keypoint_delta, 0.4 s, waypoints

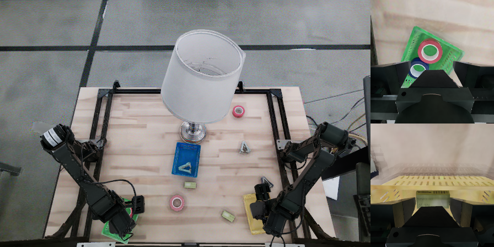R 307 1030 76, -18 98 -1, 14 2 -99, 51. L -255 955 71, 0 100 -2, 99 1 15, 78. Camera 1052, -1 91 42, 100 1 0

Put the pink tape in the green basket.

R500482500498500516503501486 L500500500505499500496499499
